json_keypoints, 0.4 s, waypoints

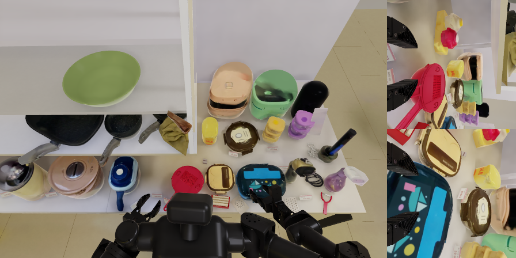R 277 -346 119, 73 27 -62, 34 -94 -1, 67. L 212 205 139, 85 -47 -25, -48 -88 0, 59. Camera -126 -30 1321, 55 2 -83, 2 -100 -2
{"right": {"points": [188.9, -379.1, 194.1, 262.0, -305.6, 119.7, 291.3, -387.1, 118.4]}, "left": {"points": [110.2, 261.2, 168.3, 193.3, 170.6, 139.0, 231.2, 239.9, 138.8]}}

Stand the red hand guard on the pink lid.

{"right": {"points": [222.7, -324.9, 187.9, 291.5, -238.9, 121.3, 331.1, -323.2, 118.5]}, "left": {"points": [110.2, 261.1, 168.2, 192.9, 169.9, 138.9, 231.6, 240.4, 138.8]}}
